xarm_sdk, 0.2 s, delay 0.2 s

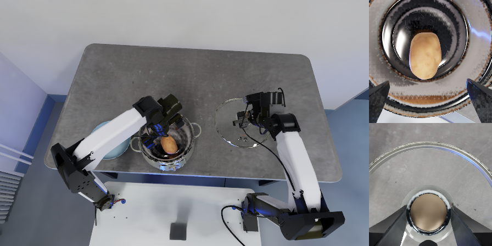R 327 -252 217, 50 14 -85, 29 -96 1, 45. L 239 60 187, 5 -10 -99, 62 -77 11, 88. Camera -30 -11 902, 42 0 -91, 4 -100 2
right.set_servo_cartesian([326.9, -252.0, 216.7, 179.4, -31.7, 17.0])
right.set_gripper_position(436)
left.set_servo_cartesian([238.8, 59.7, 187.4, 173.5, 1.3, 38.6])
left.set_gripper_position(845)

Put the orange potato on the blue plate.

right.set_servo_cartesian([335.0, -252.1, 232.0, 179.9, -35.4, 17.8])
right.set_gripper_position(0)
left.set_servo_cartesian([243.0, 55.0, 187.8, 173.4, -0.3, 39.4])
left.set_gripper_position(850)
